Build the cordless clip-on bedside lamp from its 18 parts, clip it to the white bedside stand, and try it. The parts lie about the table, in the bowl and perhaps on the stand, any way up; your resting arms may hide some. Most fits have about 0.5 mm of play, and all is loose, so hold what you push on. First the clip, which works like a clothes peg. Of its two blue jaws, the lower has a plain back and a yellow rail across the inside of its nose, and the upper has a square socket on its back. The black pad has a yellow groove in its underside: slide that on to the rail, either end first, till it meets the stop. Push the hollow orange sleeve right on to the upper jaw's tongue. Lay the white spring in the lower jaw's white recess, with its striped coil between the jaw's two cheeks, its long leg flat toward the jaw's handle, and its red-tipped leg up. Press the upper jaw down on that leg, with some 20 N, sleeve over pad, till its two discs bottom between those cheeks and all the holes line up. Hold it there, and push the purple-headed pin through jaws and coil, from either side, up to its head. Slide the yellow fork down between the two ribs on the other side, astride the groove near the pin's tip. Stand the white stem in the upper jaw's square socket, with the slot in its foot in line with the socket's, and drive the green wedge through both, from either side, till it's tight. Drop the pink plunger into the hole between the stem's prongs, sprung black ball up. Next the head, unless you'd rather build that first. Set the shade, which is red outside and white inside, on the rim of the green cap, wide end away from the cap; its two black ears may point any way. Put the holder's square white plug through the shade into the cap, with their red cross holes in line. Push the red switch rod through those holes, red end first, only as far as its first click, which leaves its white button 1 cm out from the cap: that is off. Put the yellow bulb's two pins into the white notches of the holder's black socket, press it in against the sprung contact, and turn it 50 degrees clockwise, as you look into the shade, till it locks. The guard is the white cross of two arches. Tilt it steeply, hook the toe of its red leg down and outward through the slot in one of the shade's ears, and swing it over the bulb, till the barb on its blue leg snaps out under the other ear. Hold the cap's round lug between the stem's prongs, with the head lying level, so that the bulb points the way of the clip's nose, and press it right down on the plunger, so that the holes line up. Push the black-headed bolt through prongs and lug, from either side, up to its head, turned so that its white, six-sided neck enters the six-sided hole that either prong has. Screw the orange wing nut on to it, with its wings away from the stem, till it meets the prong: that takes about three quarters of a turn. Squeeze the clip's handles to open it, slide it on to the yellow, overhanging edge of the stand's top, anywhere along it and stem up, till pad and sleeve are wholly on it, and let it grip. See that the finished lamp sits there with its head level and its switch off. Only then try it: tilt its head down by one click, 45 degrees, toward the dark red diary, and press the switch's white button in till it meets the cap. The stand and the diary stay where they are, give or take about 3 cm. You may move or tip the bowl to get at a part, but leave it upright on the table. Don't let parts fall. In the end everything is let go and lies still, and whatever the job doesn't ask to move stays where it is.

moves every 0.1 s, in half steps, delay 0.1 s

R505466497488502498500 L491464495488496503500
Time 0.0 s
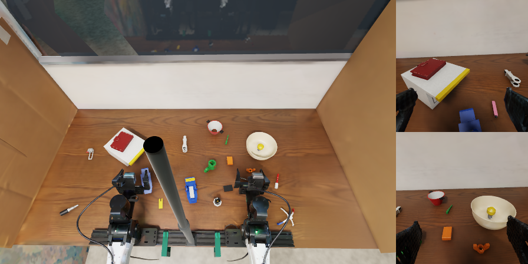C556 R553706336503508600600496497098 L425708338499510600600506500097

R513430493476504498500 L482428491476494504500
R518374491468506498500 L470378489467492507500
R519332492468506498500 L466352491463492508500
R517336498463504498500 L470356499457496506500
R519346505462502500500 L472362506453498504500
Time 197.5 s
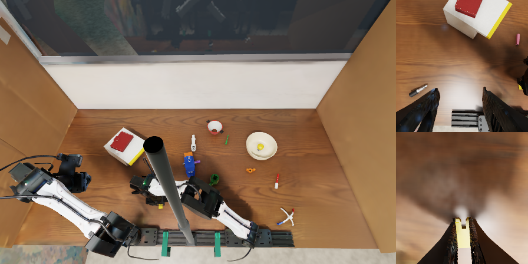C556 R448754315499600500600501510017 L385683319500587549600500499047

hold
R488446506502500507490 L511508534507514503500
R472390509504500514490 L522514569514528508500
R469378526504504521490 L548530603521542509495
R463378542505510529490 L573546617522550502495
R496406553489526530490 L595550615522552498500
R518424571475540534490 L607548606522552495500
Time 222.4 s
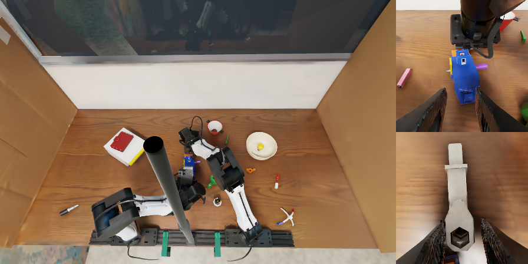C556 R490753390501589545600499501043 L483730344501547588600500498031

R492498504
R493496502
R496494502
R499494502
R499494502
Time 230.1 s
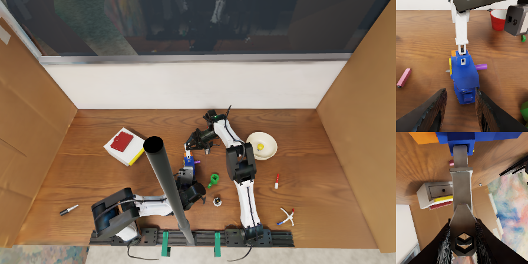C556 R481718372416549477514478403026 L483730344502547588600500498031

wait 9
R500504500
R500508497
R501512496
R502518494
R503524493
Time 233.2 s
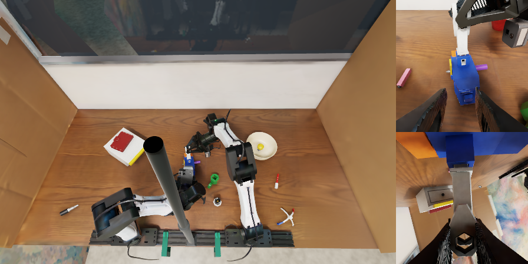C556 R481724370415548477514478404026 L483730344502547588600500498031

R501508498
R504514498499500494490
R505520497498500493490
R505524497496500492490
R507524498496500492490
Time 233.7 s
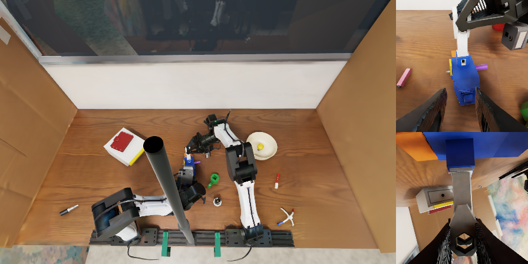C556 R481724369415548477515479403026 L483730344502547588600500498031

R507522498496500492490
R507522498496500492490
R506522499496500492490
R506522499498500493490
R506522499498500493490
R506522499498500493490
R504520498498500493490
R504520498498500493490
R506520499498500493490
R503512500498500496490
R501506498498500499490
R500502500
R499498502502500501490
R499498502502500501522 L478506505500510500505
R499498502500500500522 L456514511497522500505
R531482519502502501518 L446518516496544502500
R558460539505504507500 L458512523496562502500
R566448555517502508500 L482512519496576502500
R569442561527500508500 L500514510496584502500
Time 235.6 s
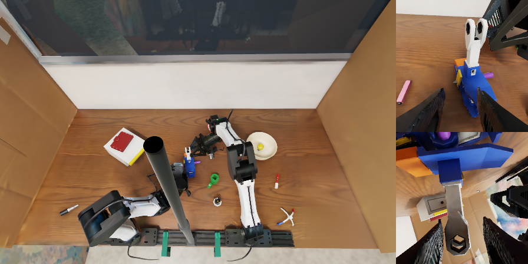C556 R490724370419552475511472405047 L473729351522542588598491480035

R541452541541486497480 L519502515498588499500
R519464528551474487480 L530486524502588491500
R525498520560464466490 L529484521504590488500
R543526517566460450500 L527482517505592484500
R553530520573456441500 L518478512508598481500
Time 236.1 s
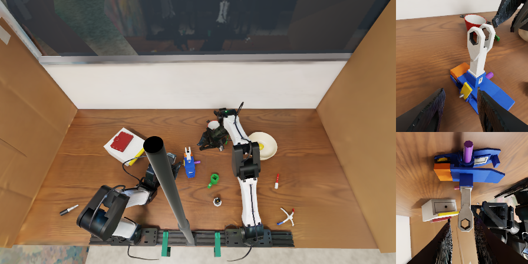C556 R500725374433571478523491403027 L470730361556542571582487444035

R562518522578454435500 L514474508508602478500
R567506525581452431500 L509472505509600476500
R570502528580452429500 L506462502516598474500
R573504528579454427500 L504458498521584473500
R576504527576454425500 L502452501527570473500
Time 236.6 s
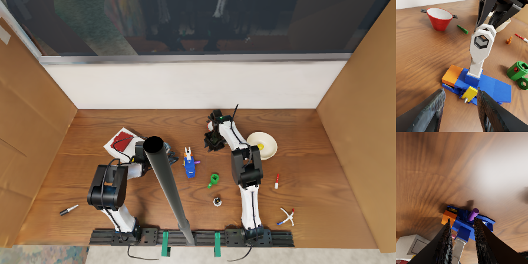C556 R511735378475597507554520418027 L468731367587539530542472414035

R577502526574456424500 L510460498528552474500
R576500527574456424500 L514468501530540478500
R574496523570458425500 L527488496521528483500
R572494519564460426500 L538504497513518487500
R574502513552466429500 L531504497506512489500
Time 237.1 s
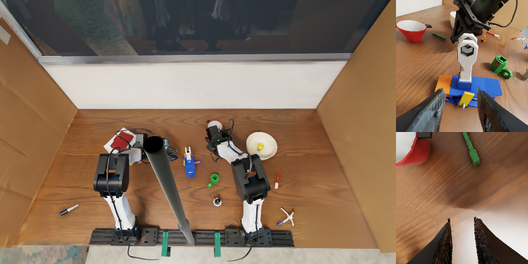C556 R525742383511584553583522449027 L470729369595530513519481404035

R577512510544470433500 L520500488495508491500
R562506509536474442500 L507496488492504491500
R545504508527476450500 L505494491493504492500
R527504521515480466500 L503494490493504492500
R509506533509484479500 L503494490495504491500
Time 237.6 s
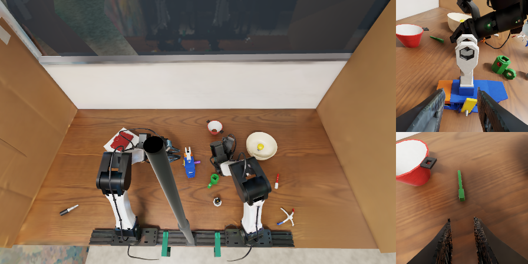C556 R535745385525560576594502467027 L473730368595529511517481403035

R501496531506488492500 L503494493495504493500
R494490523506492499500 L502496494497502495500
R492482522506494502500 L501498496
R491480521509496505500
R490480522508496506500
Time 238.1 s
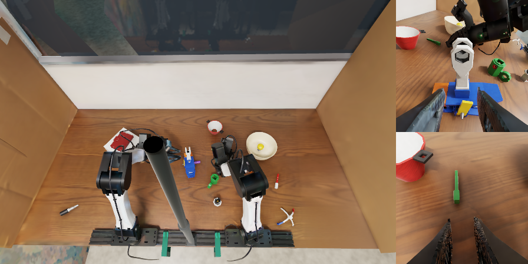C556 R536747386526559577595496471027 L473729368596526509515478404035

R491482521508496506500
R492484519506496505500
R491486518506496505500 L500504497
R490488515503498505500 L500504497
R491492511
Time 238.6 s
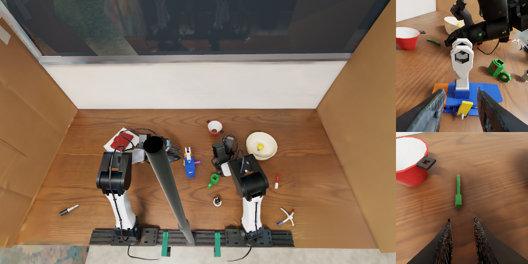C556 R535745388524557579596499471027 L473729367596526509515478404035

R496496505
hold
hold
hold
hold
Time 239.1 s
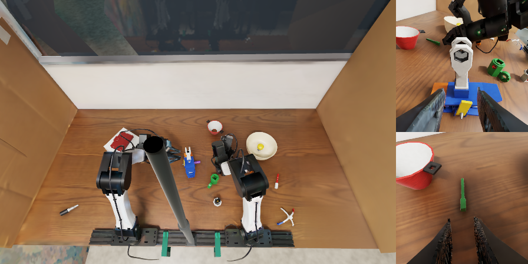C556 R535745389523557579596499472027 L473729367596526509515478404035

hold
R506512515 L509500505
R511522532 L521500509503500500500
R515532543 L527506504
R511530540498500499500 L528516497492500501500
R508524535 L523522493486498502500
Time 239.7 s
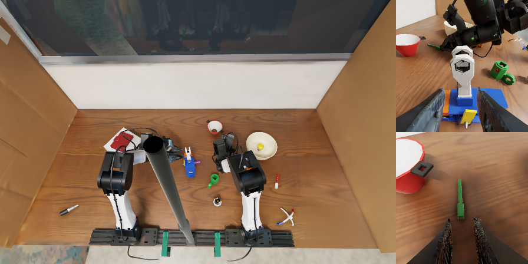C556 R538750394525558578595500470027 L477728368597524509514483402035

R502512522 L514520496488498503500
R501510518 L512516497490496502500
R499508520503498497500 L514514501493498502500
R500508523 L517514501493498502500
R500506516 L512512502493498502500
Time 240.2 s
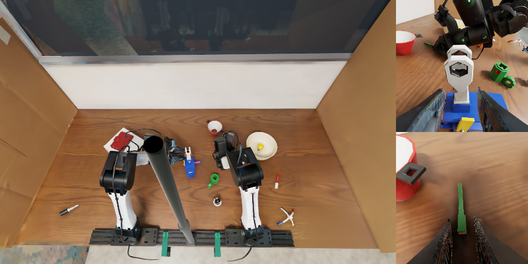C556 R538752399525558578595501469027 L480730368597525509514480403035

R501502508 L512512502496498502500
R502502504 L513512503
L517514501495498503500
L517514501493498502500
L512512502495498503500
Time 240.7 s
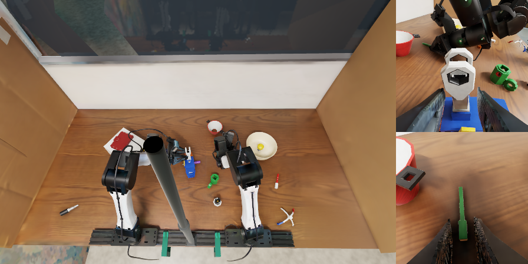C556 R538752400525557578595500469027 L483730368597524509514480403035

L504514501493498502500
L502512501
L500510500
L499508502
L499508502
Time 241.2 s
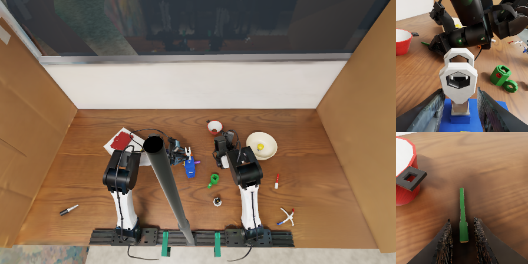C556 R538752400525557579595499470027 L484731368596525509514478403035

L502508501
L502506501
L500502500
hold
hold
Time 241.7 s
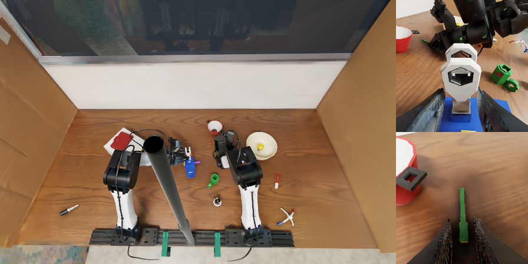C556 R538752400525557579595499470027 L484732368596526509515478404035

R498502499502500501472 L500498500502500501465
R498502499502500501472 L500498500502500501465
R501504496499500502492 L500498500503500500483
R501504496497500500492 L500498500503500500483
R501504496497500500492 L500498500500500500483
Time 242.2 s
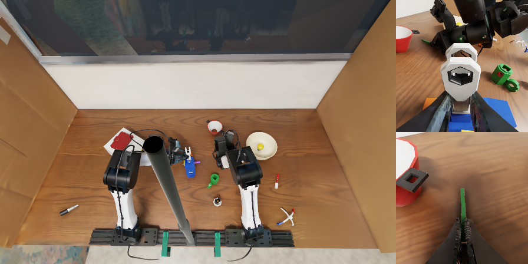C556 R538752400524556579596500471008 L484732368596526509515478404018

R501502496
R501502496
R501502496
R501502496
R501502496
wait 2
R500458503504500501492
R499414507507500503492
R500406503509500502492
R499398507513500503492
R505430481510496500492
R514464454503492500492
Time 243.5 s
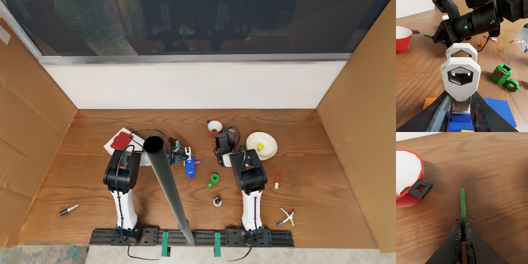C556 R539744398524559577596499471008 L484732368596526509515478404018

R495480417498484499492
R472476398498474499492
R444462388502470501492
R426454384503468503492
R411460385502468501492
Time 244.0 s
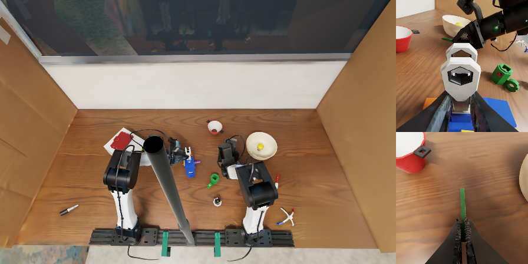C556 R535742376514564575599498484008 L484732368596526509515478404018

R409468386502472501492
R405470395502476501492
R406470399503482503492
R392452421509486508492
R381436438513490513492
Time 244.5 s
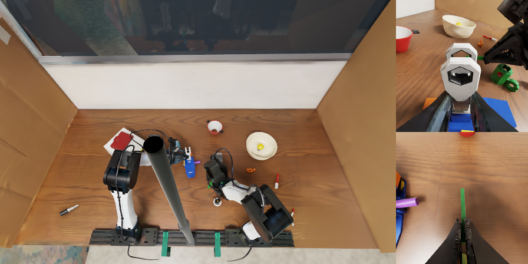C556 R513739352497569572600496509008 L484732368596526509515478404018

R379446444511494512492
R372448451513496513492
R393456468513502513492
R418468480510506510492
R452470515511510512492
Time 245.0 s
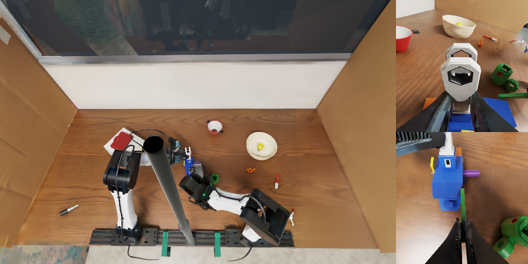C556 R493736339491571570598495518008 L484732368596526509515477404018

R460474537511508512492
R468476533510504513492
R475478521508502509492
R482476516508502509492
R483476515508502509492
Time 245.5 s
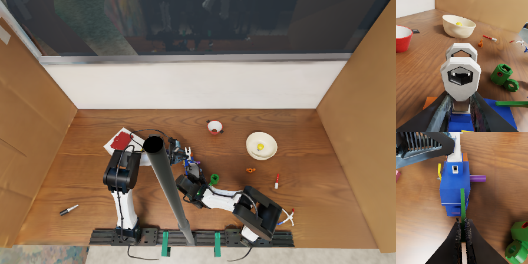C556 R490736341491570571599497515008 L483732368596526509515477404018

R483476515509502508492
R483476515509502508492
R486480512506502505492
R494486508
R499492504
hold
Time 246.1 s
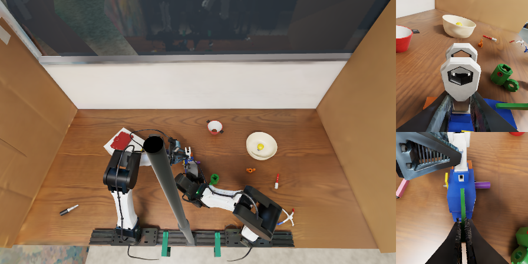C556 R487733343489568573599500515008 L483732368596526509515477404018

hold
hold
hold
hold
R495506509493502505492
R492512517488504506492
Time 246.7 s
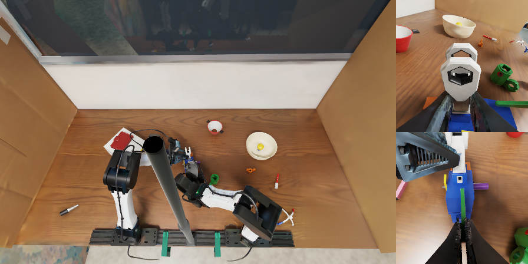C556 R487733343490567573599500514008 L483732368596526509515477404018

R490518522484506507492
R492518514484504507492
R492516509487502507492
R492512509491500505492
R493512512492498504492
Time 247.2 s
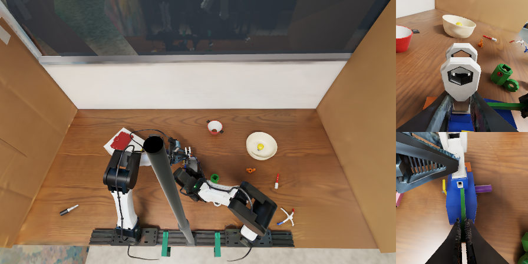C556 R486734348491571570599504510008 L483732368596526509515477404018

R494512513493498502492
R494510513493498502492
R494508508495496503492
R495506503496496502492
R494506501496496502492
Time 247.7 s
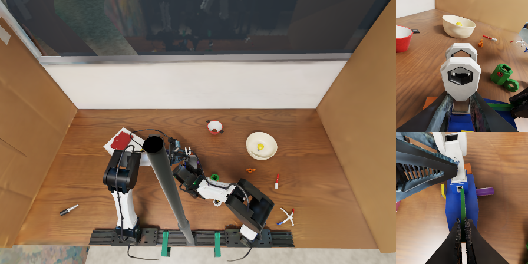C556 R486735350490572569600505508008 L483732368596526509515477404018

R496506499496496499492
R496506499
R496504499
R498506499
R501504498
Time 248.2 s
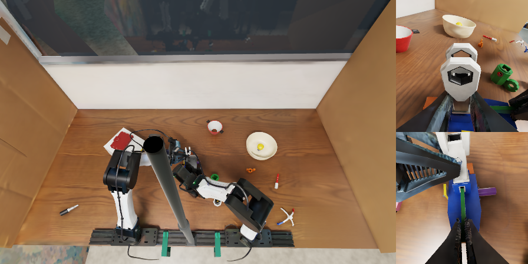C556 R485736350489573568599506509008 L483732368596526509515477404018

hold
hold
hold
hold
hold
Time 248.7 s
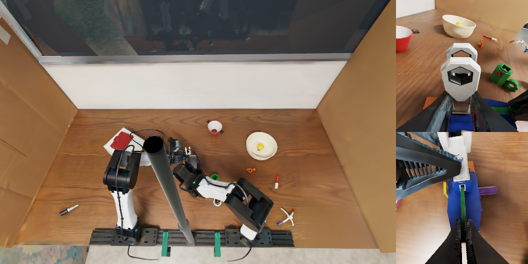C556 R485736350489574567599505510008 L483732368596526509515477404018

R499500507
R500502513
R499502517
R496502517
R497504520
R498504522
R499502517
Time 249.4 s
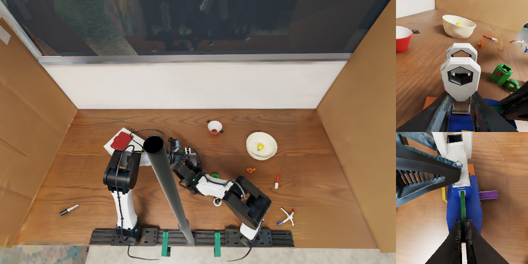C556 R485737353490574566599505510008 L484732368596526509515477404018

R499502517506500499492
R499506517507500501492
R499508517507500501492
R500506510
R502504504
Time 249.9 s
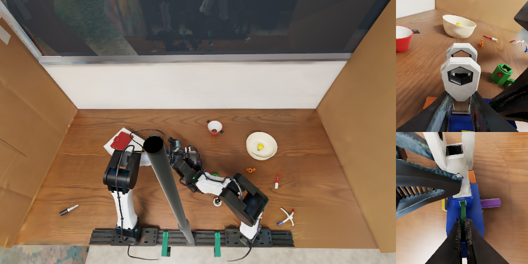C556 R485738356489572568599506510008 L483732368596526509515477404018

hold
hold
R501502506
R500504510507500501492
R499506514510500500492
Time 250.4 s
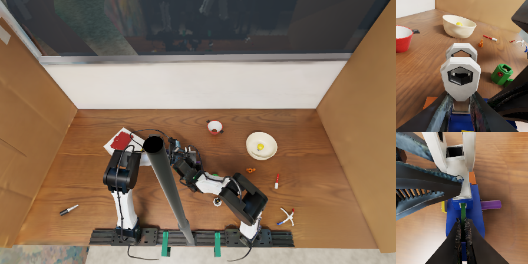C556 R484738357489572569599505511008 L483732369596526510516478404018

R500508516510500500492
R502508514510502500492 L505500491
R504510514510502500492 L507500488
R506506515509504502492 L511500480495508496490
R508502512509506502492 L514500470492510494490
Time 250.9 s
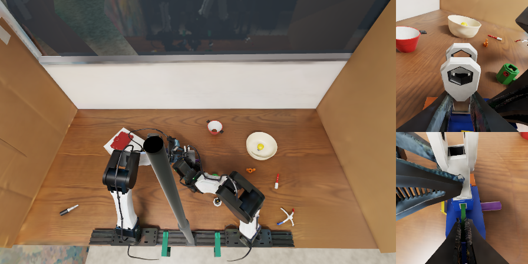C556 R483739360488567573599504513008 L482732371595527513519480404018

R508500512506506502492 L516500467491512492490
R510502510505506504492 L516500464491512492490
R508502509505506504492 L516500464488512493490
R509502508505506504492 L516500464488512493490
R509502508503506503492 L516500464489512491490
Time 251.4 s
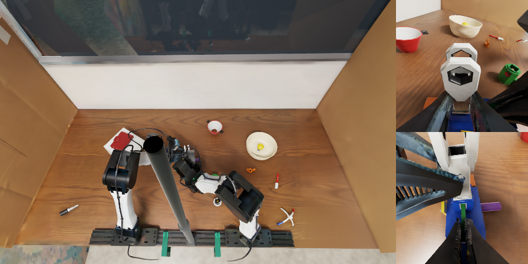C556 R483739360488567574599504513008 L482732371595528514519480404018

R509502508503506503492 L516500464489514491490
R509500508503506503492 L516500464489514491490
R509500508503506503492 L516500464491514492490
R509500508503506503492 L516502464491514492490
R509500508503506503492 L516500464491514492490
R509500508502506504492 L516500464491514492490
R509500508502506504492 L516500464491514492490
R508502506503506503492 L516500464491514492490
R508502506503506503492 L516500464491512492490
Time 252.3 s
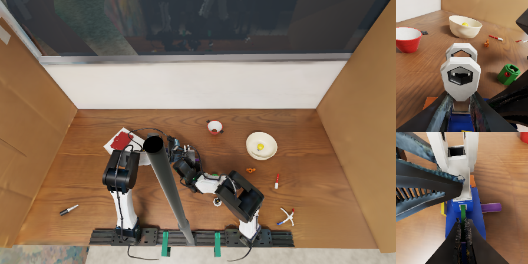C556 R483739361487566574599504513008 L482732371595527514519480404018

R509502505503506503492 L516500467491512492490
R509502505503506503492 L516502464489512494490
R505504509502502501492 L515502468492512494490
R503504515500500503492 L514502473494510495490
R501506518499498502492 L512502476495510496490
R499506517499496502492 L512502476495510496490
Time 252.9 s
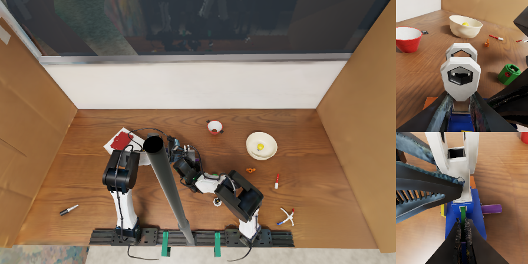C556 R483739362486566574599505513008 L482732371595528514520480404018

R499504514 L513502477495510496490
R498504512 L512500476497510495490
R500504510 L512500476497510495490
R500502510 L513502474497510495490
R500502510 L513502474497510495490
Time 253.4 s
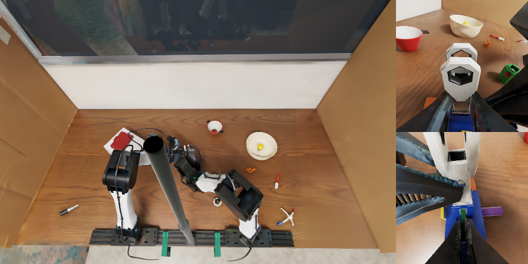C556 R483739362486566574599505515008 L482732372595528514520480404018

R500502510 L513502474497510495490
R500502510 L513502474497510495490
R500502510 L513502474497510495490
R500502510 L513502474497510495490
R500502510 L513502474497510495490
R498502509 L513502474497510495490
R498502509 L512502476497510495490
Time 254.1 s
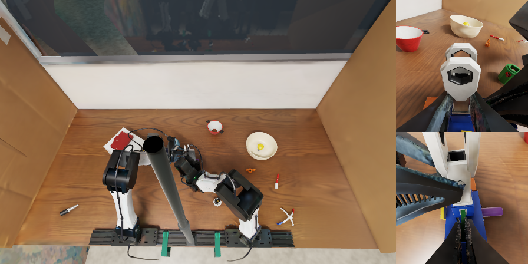C556 R483739362485566574599505515008 L482732372595528514520480404018

R500502510 L512502476497510495490
R498502509 L512502476497510495490
R498502509 L512502476497510495490
R497502510499498502492 L512502476497510495490
R497502510 L512502476497510495490
R497502510 L512502476497510495490
R497502510 L512502476497510495490
R497502510 L512502476497510495490
R497502510 L512502476497510495490
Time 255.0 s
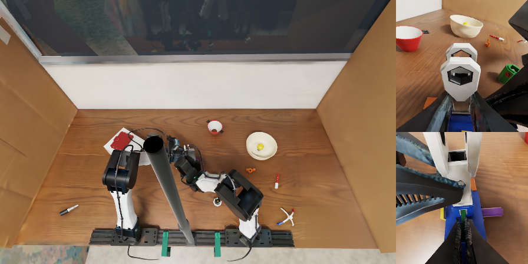C556 R483739362485566574599505516008 L482732372595528514520480404018

R497502510 L512502476497510495490
R497502510 L512502476497510495490
R497502510 L512502476497510495490
R497502510 L512502476497510495490
R497502510 L512502476497510495490
R497502510 L512502476497510495490
R497502510 L512502476497510495490
R497502510 L512502476497510495490
R497502510 L512502476497510495490
R497496516502502504492 L515500468493512492490
R498490522505504507492 L517500460489516491490
R497490520503504505492 L517500460489516491490
R496486525505504507492 L519498454488518490490
R496482530508506509492 L522496451486520489490
R498480532508506509492 L523496446484520487490
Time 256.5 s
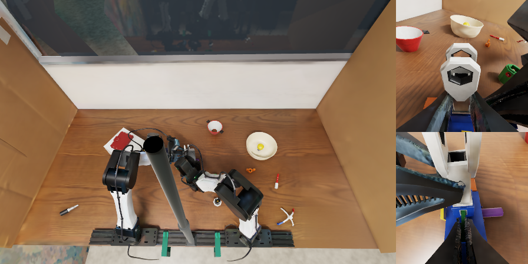C556 R483739363485566574599505516008 L482732372595528514520480404018

R498476534510506510492 L524496442483522486490
R497470539511508512492 L527494434480524484490
R497468539512508510492 L527494432478526482490
R497468539512508510492 L527494432478526482490
R498468537512508510492 L528494430478526482490
